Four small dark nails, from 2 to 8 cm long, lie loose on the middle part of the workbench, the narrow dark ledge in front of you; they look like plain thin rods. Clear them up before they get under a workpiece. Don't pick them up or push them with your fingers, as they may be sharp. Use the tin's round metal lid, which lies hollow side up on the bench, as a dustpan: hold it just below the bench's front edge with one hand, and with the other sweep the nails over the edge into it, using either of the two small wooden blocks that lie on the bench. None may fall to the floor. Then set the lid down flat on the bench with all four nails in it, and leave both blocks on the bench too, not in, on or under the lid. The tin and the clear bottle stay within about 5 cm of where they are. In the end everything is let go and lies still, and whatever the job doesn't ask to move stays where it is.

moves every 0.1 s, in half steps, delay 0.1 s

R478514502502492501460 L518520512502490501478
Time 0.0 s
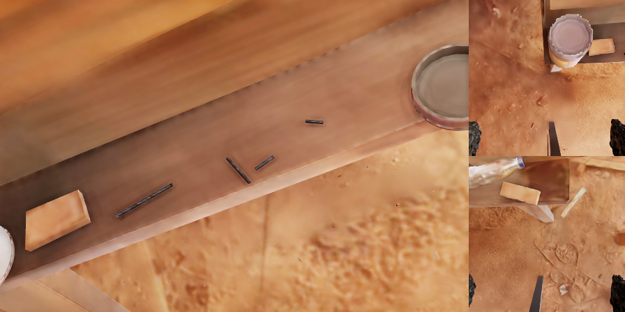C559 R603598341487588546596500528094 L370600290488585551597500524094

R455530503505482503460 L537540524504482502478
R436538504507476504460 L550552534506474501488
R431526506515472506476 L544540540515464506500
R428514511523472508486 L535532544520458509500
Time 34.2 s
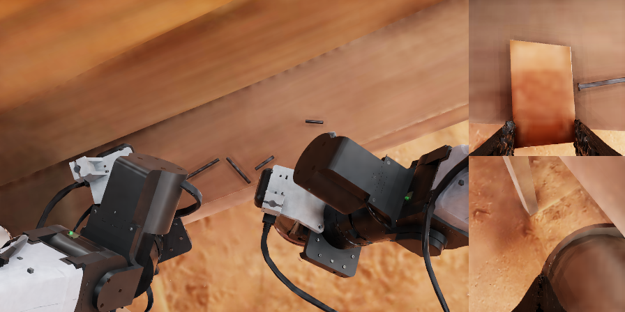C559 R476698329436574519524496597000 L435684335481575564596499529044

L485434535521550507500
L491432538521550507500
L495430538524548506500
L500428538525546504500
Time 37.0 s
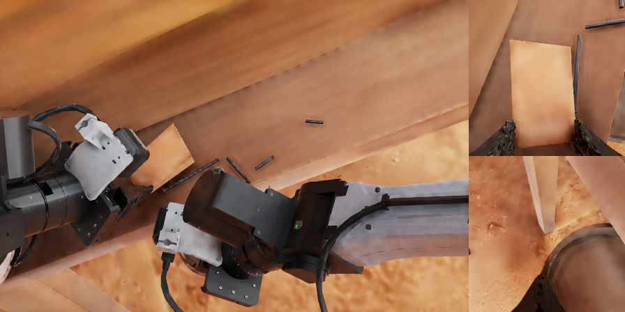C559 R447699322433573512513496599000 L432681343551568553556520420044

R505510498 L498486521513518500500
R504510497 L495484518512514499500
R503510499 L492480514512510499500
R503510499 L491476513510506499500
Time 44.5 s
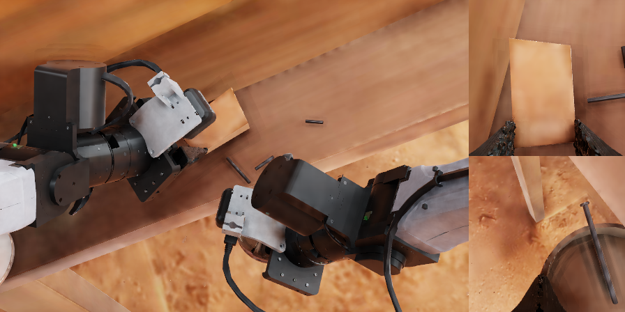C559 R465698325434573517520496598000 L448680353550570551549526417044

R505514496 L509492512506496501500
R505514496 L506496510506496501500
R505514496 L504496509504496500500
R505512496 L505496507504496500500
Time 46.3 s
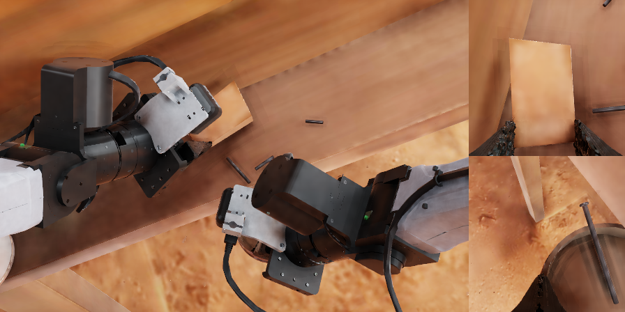C559 R465698325434573517521496598000 L449679355549569554550528418044

R505516487 L505534498498498504500
R504514488 L507538495
R506516489 L510524485496508503500
R506514489 L514514474495516502500
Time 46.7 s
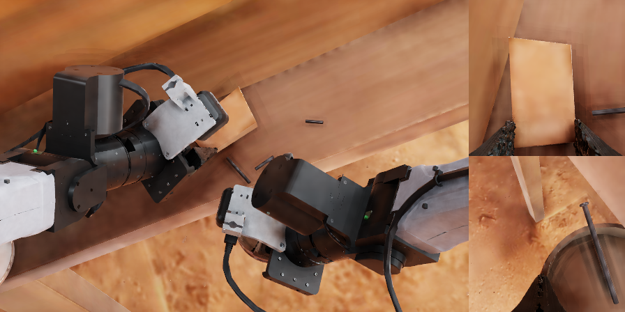C559 R465698325434573517521496598000 L450683355548569554550529418044

R506516489 L517512459491526500500
R507516490 L521512448489532499500
R507514492 L523514437485538499500
R506514489 L522514430483540498500
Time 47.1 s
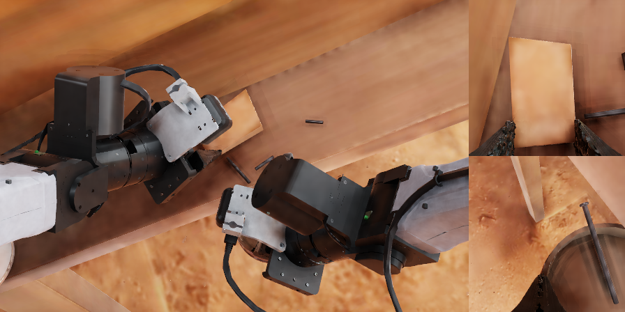C559 R465698325434574517521496598000 L452683353552569551545529415044

R506514489 L519512426480540498500
R506514489 L520512422479540498500
R505514491 L514512428478532499500
R506514489 L507512436479524500500
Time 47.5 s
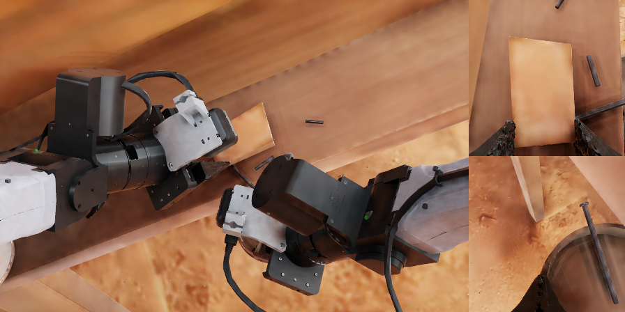C559 R465698325434574517521496598000 L454684350559568543533528410044

R506514489 L503512445479518500500
R506514489 L501510448480514498500
R506514489 L500510450479514500500
R506514489 L500510450479512500500
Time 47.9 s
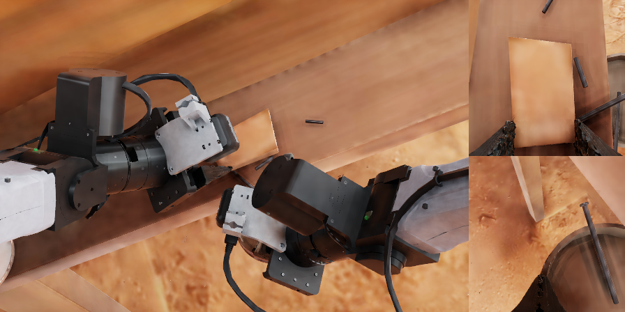C559 R465698325434574517521496598000 L455684348561568540529528409044

R504512493 L499510452481512501500
R502508496 L498512453481510501500
R501506498 L498510453482510499500
R501506498 L498512453482510499500
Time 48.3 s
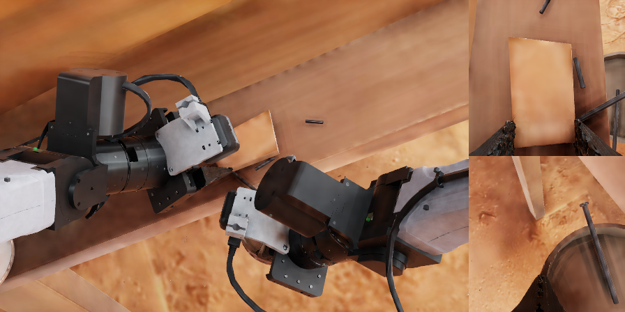C559 R466699324435574517521496598000 L455684348561569540529527408044

R499504497 L498512453481510501500
R498504499 L498512453481510501500
R498504499 L498512453481510501500
R498504499 L498512453481510501500
R498504499 L498512453481510501500
R498504499 L497510455482508499500
R498504499 L495510459484506500500
R498504499 L494510460483506502500
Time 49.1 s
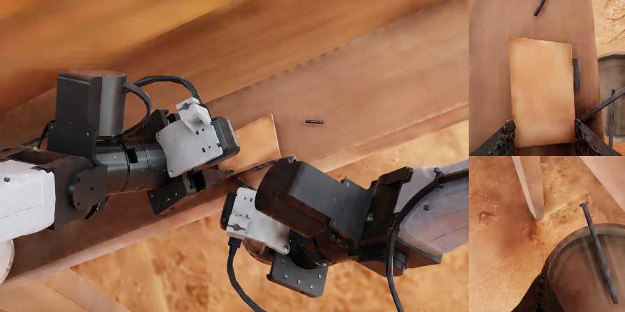C559 R466699324435574517521496598000 L456683347562569538527526407044

L493510462485504503500
R498504499 L494510465485504503500
L494510465485504503500
L494510465485504503500
L493510467485502503500
L494510465485502503500
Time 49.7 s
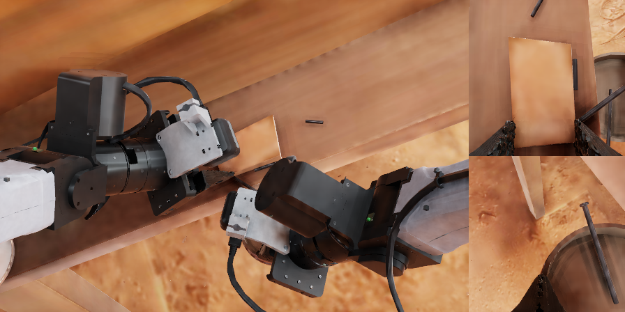C559 R466699324435575517521496598000 L456683347563569537526526407044

L493510467485502503500
R497496501 L493510467485502503500
R496496500 L493510467485502503500
R498496499 L493510467485502503500
R501494498501494503500 L494514449477504501500
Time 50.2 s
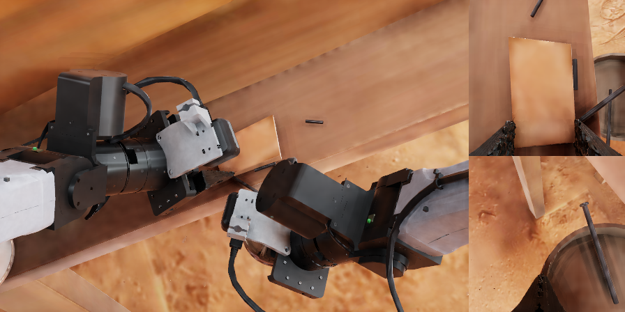C559 R466700324436575516521496598000 L456683347563569537526526407044

R504494497501486503500 L497516435470506502500
R509494496499478502500 L496516427468506501500
R515494494498472499500 L494514426469506499500
R513494493498476499500 L496512432471504498500
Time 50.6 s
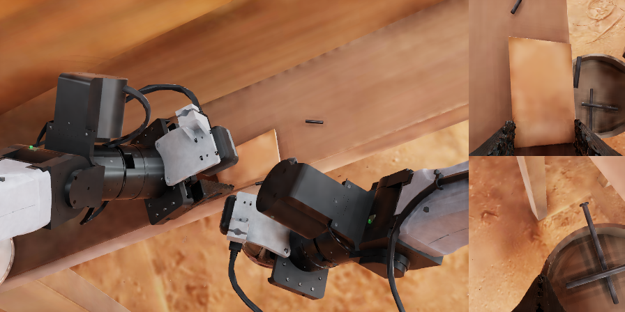C559 R466700323434574514516496599000 L456683341564571530524518405044

R512492499498484499500 L497512435473506499500
R510492499498488499500 L497504455479504500500
R509492496498490499500 L497500469486504501500
R509494496498492499500 L494492485488502501500
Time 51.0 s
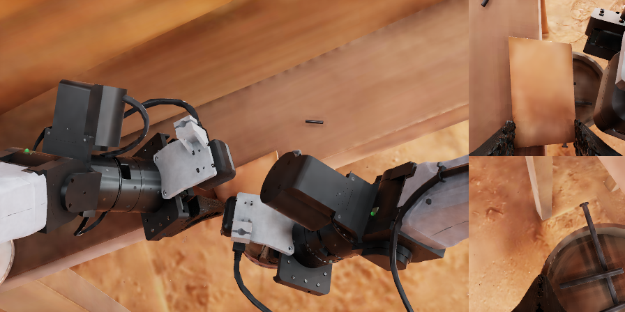C559 R466700324433574510510496599000 L455684335565572522522509403044

R511494497498494499500 L494484499490500501500
R510492499 L490458518497486505500
R510492499 L489432537505474507500
R507490499 L490434540510474507500
